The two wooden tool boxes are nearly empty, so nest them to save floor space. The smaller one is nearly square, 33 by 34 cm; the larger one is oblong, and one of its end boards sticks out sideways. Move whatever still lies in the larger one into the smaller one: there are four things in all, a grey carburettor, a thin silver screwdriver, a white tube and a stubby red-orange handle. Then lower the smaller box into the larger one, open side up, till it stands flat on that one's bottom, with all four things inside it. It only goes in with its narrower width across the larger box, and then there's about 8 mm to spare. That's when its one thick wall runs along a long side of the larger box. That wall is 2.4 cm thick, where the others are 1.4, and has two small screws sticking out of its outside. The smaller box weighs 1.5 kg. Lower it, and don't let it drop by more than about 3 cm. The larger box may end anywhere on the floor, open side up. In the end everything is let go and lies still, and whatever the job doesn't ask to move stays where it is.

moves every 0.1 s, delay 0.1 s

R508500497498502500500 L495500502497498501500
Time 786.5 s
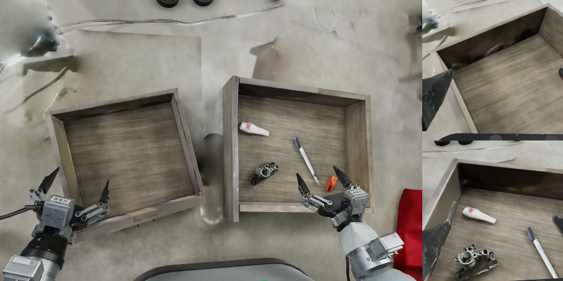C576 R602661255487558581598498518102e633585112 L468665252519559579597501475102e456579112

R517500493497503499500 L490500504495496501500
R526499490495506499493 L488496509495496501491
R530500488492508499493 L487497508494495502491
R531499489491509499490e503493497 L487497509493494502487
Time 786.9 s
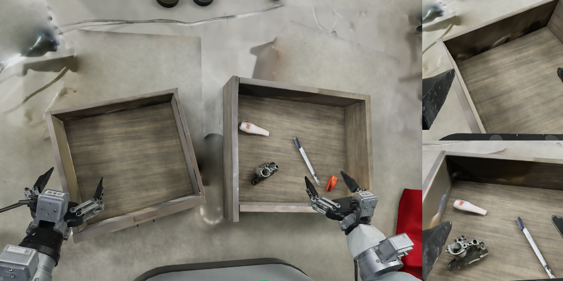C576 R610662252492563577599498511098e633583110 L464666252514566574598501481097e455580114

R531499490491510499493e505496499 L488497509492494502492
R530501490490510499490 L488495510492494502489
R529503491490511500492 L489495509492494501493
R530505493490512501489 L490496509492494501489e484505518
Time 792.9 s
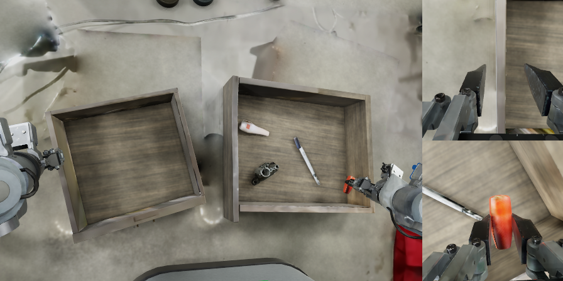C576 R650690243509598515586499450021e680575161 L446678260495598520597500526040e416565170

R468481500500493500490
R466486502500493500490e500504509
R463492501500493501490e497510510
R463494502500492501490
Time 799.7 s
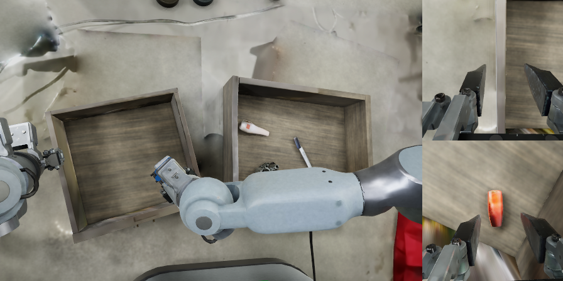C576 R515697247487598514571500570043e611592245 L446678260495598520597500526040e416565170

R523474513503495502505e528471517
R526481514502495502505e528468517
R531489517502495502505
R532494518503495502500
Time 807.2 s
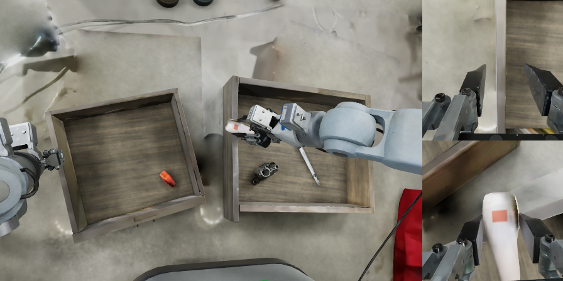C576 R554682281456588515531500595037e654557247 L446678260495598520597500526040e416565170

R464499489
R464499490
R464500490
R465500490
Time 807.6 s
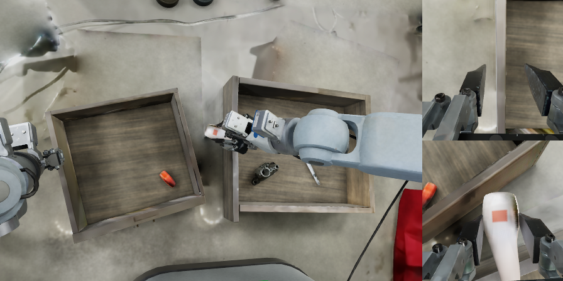C576 R539682277455588515531500595037e646562251 L446678260495598520597500526040e416565170

R466500491
R465500491e471505512
R465500492e469503513
R467500492
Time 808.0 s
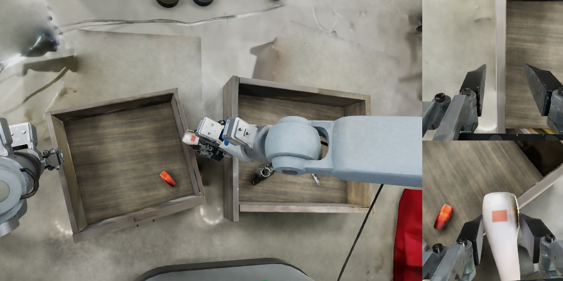C576 R525681272455588514531501595037e636566254 L446678260495598520597500526040e416565170

R468501493
R466503491
R465504492
R470512493e468510503
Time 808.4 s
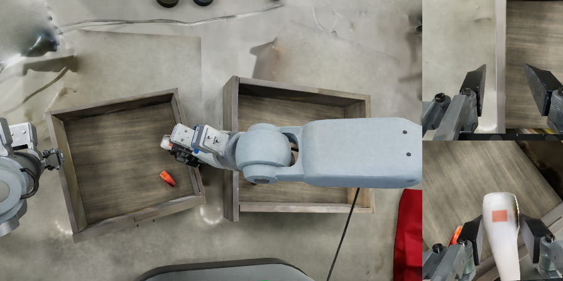C576 R511682269455588514531500595037e624569256 L446678260495598520597500526040e416565170

R473519495e468512501
R482528497
R487533498
R493536499
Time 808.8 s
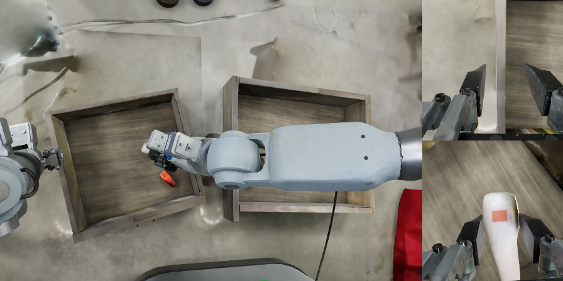C576 R501690266455588514530500595037e613575256 L446678260495598520597500526040e416565170

R496536500
R499523501e494518490
R500520501e497518489
R498520501
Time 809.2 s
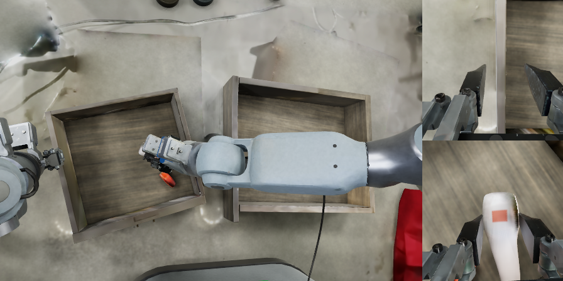C576 R499701266455588514530500595037e608582252 L446678260495598520597500526040e416565170

R500521501
R500514500
R500512500
R499511500e498512491
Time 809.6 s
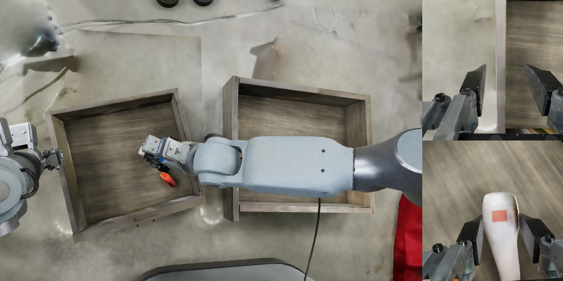C576 R499708266455588514531500595037e606587249 L446678260495598520597500526040e416565170

R500510500e500513490
R500509500
R500508502
R499508501
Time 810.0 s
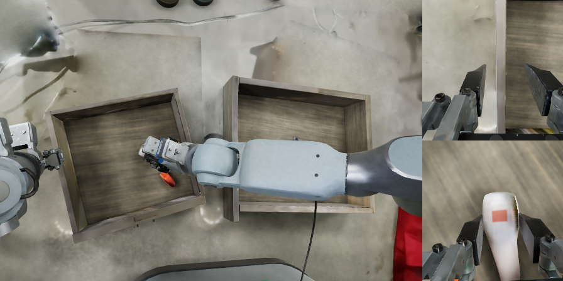C576 R499712266455588514531500595037e605590247 L446678260495598520597500526040e416565170

R499508500
R500506499
R500503500500499499524e501507495
R499501500500499500524e502506495
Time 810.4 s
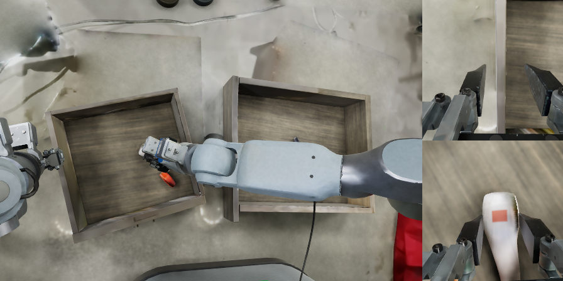C576 R499714266456588514530500595037e604592246 L446678260495598520597500526040e416565170

R499500500500501501521
R501501501500501500507
hold
hold
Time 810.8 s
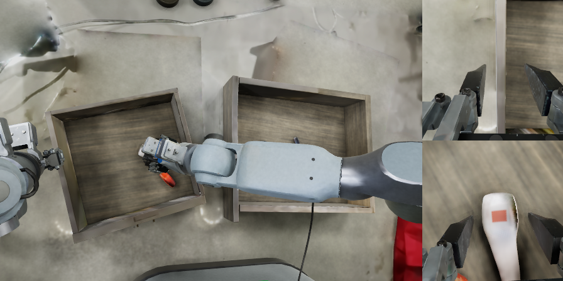C576 R499714266455588514531500595059e605593245 L446678260495598520597500526040e416565170

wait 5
R507486498
R514472496
R520458494500502501500
R523452491500504501500
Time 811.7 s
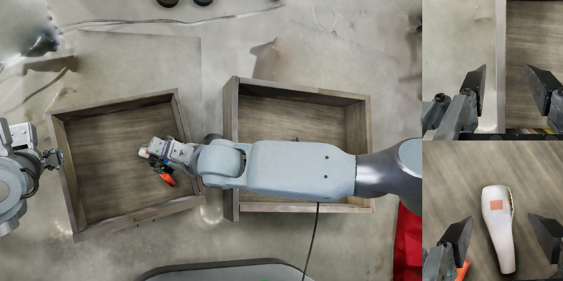C576 R503708266456589515532499595059e612590246 L446678260495598520597500526040e416565170

R521458489500503501500
R518466490500502501500
R520472491500503501500
R523475493500503501500
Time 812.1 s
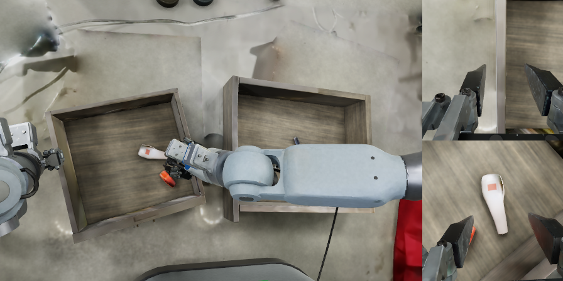C576 R513693263457589518537499593059e627584248 L446678260495598520597500526040e416565170

R525477492500503501500e525477505
R526478493500504501500e523474506
R529481492500504500496
R530483491500504500500
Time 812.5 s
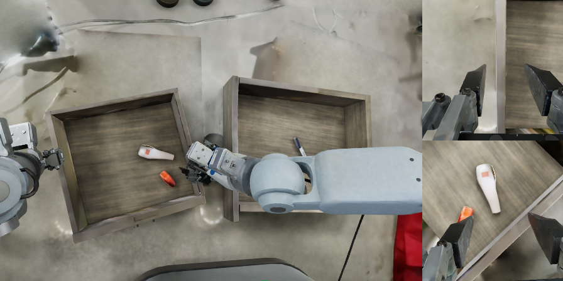C576 R524684261458588521543499590059e638577248 L446678260495598520597500526040e416565170

R530485491500504500500e525481496
R530486491499504500500e524479496
R532488492500504500500
R533489493500505500500
